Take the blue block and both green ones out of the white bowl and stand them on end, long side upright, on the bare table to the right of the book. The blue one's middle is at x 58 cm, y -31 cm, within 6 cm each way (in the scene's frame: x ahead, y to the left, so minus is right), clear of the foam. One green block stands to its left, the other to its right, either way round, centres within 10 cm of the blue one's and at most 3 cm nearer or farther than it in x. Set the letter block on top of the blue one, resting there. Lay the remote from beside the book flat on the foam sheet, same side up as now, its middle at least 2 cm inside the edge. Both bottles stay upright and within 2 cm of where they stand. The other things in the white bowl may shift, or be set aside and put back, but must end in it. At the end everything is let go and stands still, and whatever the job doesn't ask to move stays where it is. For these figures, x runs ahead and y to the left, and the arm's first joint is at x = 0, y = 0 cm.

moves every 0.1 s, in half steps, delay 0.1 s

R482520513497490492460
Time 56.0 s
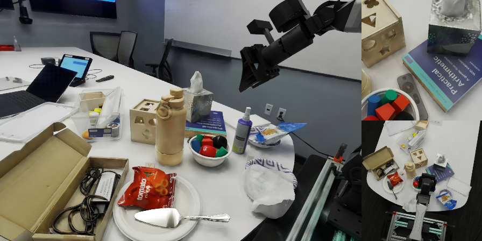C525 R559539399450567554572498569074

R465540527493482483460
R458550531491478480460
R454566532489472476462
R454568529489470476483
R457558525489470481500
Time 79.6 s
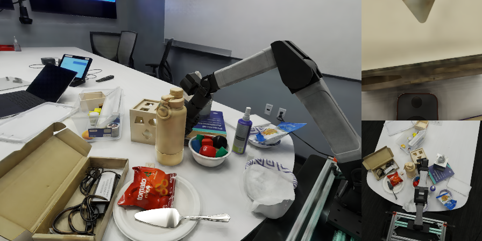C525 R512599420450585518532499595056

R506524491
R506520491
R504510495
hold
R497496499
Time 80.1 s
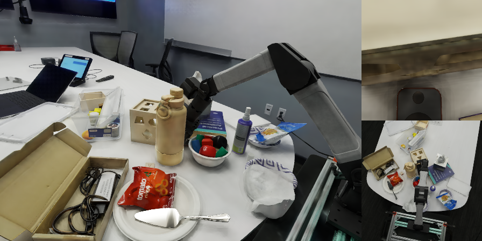C525 R513603419452586516532500595056

R497496499
R497496499
R497496499
R498496501
R498496501
R497496499
R498496501
R500496500
R498496501
R498496501
R498496501
R500496500
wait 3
R497500499
R494506499
R493510500
R490514500
R491518501
R492522503
R493526505
R493528505
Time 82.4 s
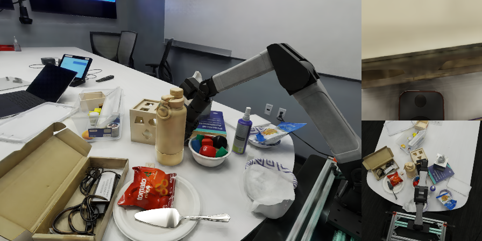C525 R512603419452586516532500595056

R493524505
R500500500
R500500500
hold
hold
R500502500500500500480
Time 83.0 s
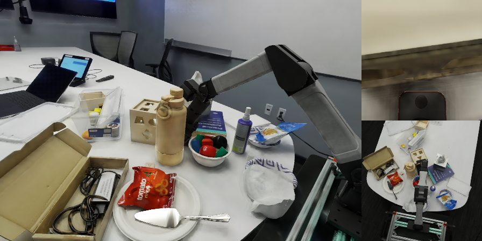C525 R512605419452586516532501595056

R500502500500500500480
R500502500500500500492
R500502500500500500493
R500502500500500500493
R500502500500500500493
R506488508503496501490
R509476516506494501490
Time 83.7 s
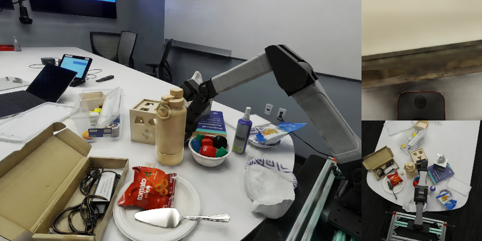C525 R512605419452586516532501595043

R512464521508490502504
R511452524511486502500
R519432531514480503500
R523414537516474501500
R528394544518470502500
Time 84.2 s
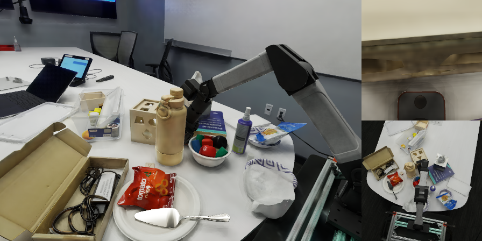C525 R514604420452586514525498597042

R528380551521468502500
R537364547511484502500
R550352548504502502500
R543370548507510503500
R564360533507518500500
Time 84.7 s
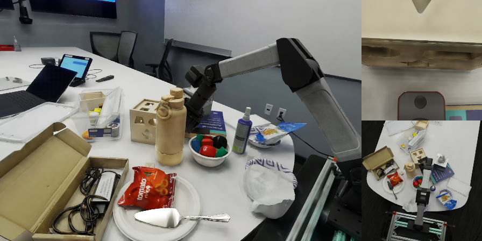C525 R518590426451587510515498599042

R579362499498520494500
R589382487494532492500
R588398497495542496500
R588422515498552501500
R592448531499558503500
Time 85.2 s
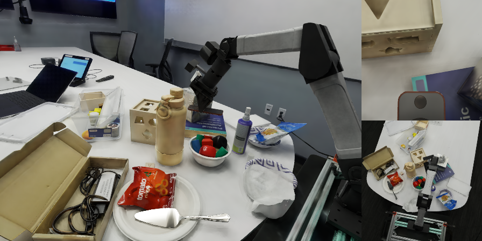C525 R531568429453586520534497594042

R589472538501560502500
R577478544503560505500
R566476549507560507500
R562466554511560509500
R563462559514560510500
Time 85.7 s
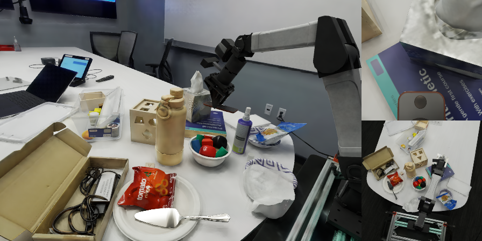C525 R546569434463587531563499578042

R564464561515560511500
R565470559514560510500
R565478559513560508500
R565484559513560508500
R565490559510560508500
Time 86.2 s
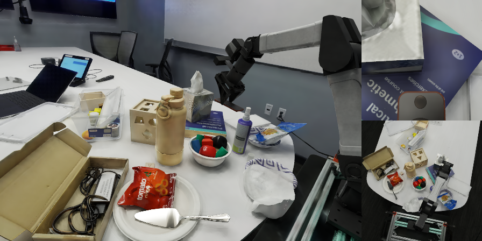C525 R557569444474585546586499551042

R570500559509560506500
R571508560506562505500
R569524562504562502500
R569538562501560502500
R568544563498560501500
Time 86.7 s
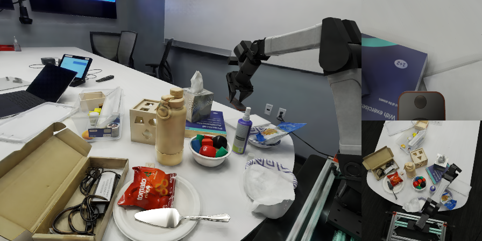C525 R571573453492584554599501513042

R567540565501558502500
R551518552503544501500
R553520546502544499500
R555526545499544498500
R548526537499538498500
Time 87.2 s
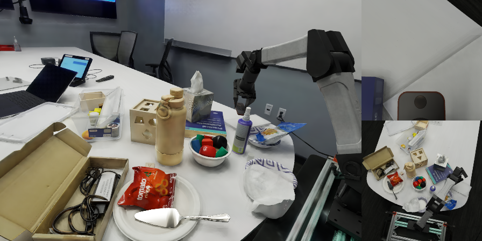C525 R580581462507584554599502484042

R557538536494542499500
R562542530492542498500
R555534530493540497500
R548536520495532496500
R536534509495524496500
